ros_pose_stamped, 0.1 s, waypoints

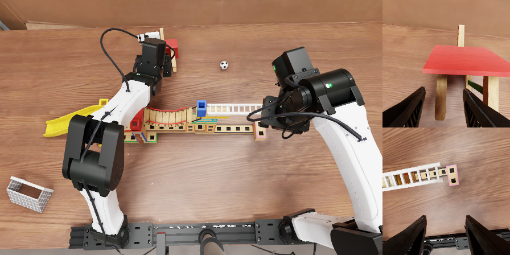R 265 -176 240, 17 4 -99, -19 -98 -7, 46. L 538 143 119, 76 5 -64, 8 -100 1, 49. Camera 27 32 872, 34 0 -94, -2 -100 -1
right_pose: {position: {x: 0.2652, y: -0.1763, z: 0.2399}, orientation: {x: -0.991, y: 0.099, z: -0.080, w: 0.029}}
right_gripper: {position: 0.0461}
left_pose: {position: {x: 0.5379, y: 0.1434, z: 0.1186}, orientation: {x: -0.906, y: -0.037, z: -0.421, w: 0.012}}
left_gripper: {position: 0.0486}

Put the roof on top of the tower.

right_pose: {position: {x: 0.2656, y: -0.1764, z: 0.2402}, orientation: {x: -0.991, y: 0.100, z: -0.079, w: 0.027}}
right_gripper: {position: 0.0470}
left_pose: {position: {x: 0.5430, y: 0.1448, z: 0.1090}, orientation: {x: -0.907, y: -0.029, z: -0.419, w: 0.010}}
left_gripper: {position: 0.0489}
